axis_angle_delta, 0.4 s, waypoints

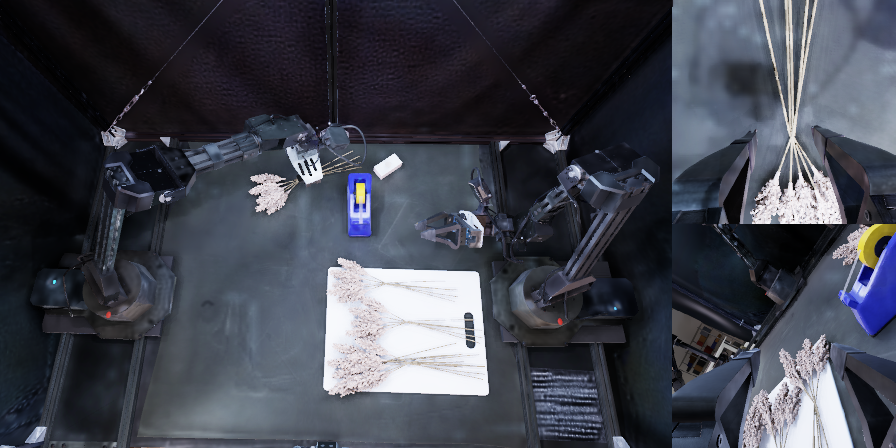R 134 -199 121, -1 100 0, 59 0 -81, 54. L 319 79 28, 8 -3 -100, -92 -39 -6, 42. Camera -168 -18 971, 34 1 -94, 2 -100 0

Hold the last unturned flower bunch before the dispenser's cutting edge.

right position: 0.0 0.0 0.0; gripper: 5.5
left position: -0.6 0.1 -0.6; rotation: 0.92 0.06 -0.39 0.1; gripper: 4.2
